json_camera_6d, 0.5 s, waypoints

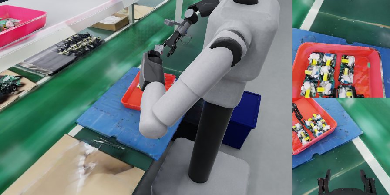R 113 -277 1297, -59 79 18, -54 -55 64, 69. L 55 -58 1132, 9 36 93, 98 12 -14, 36. Camera 715, 0 -77 -64
{"right": {"position": [0.113, -0.277, 1.297], "rotation": [-0.608, -0.280, -0.742, -0.535, -0.546, 0.645], "gripper": 0.069}, "left": {"position": [0.055, -0.058, 1.132], "rotation": [0.163, -0.927, 0.339, 0.982, 0.120, -0.143], "gripper": 0.036}}

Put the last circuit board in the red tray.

{"right": {"position": [0.113, -0.277, 1.297], "rotation": [-0.608, -0.280, -0.743, -0.536, -0.545, 0.644], "gripper": 0.070}, "left": {"position": [0.058, -0.059, 1.136], "rotation": [0.268, -0.911, 0.314, 0.952, 0.199, -0.233], "gripper": 0.049}}
